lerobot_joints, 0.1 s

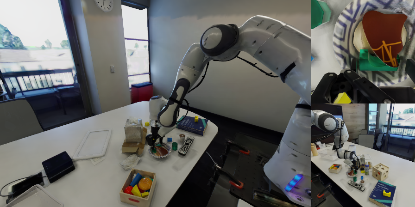R joints -14 56 12 -106 -30 159 25, 592 10 47, -1 0 -100, 8 100 0, 76. Camera 159 533 617, 60 -72 -36, -77 -63 -2
{"j1.pos": -14.0, "j2.pos": 55.8, "j3.pos": 12.1, "j4.pos": -106.1, "j5.pos": -30.1, "j6.pos": 158.9, "j7.pos": 24.5, "grip.pos": 86}

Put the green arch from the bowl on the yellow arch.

{"j1.pos": -13.8, "j2.pos": 57.7, "j3.pos": 11.8, "j4.pos": -104.6, "j5.pos": -30.3, "j6.pos": 159.3, "j7.pos": 24.5, "grip.pos": 87}
